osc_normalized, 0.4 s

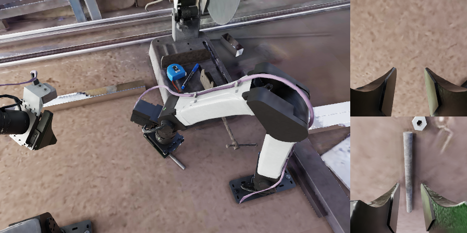R 181 -55 18, 20 11 -97, 49 -87 0, 33. L 249 270 166, 35 -44 -83, -76 -65 2, 44. Camera -125 5 717, 52 -14 -84, -26 -97 0

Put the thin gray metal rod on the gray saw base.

[-0.002, -0.006, 0.004, -0.009, 0.004, 0.001, 0.34, 0.000, 0.000, 0.000, 0.000, 0.000, 0.000, -0.01]
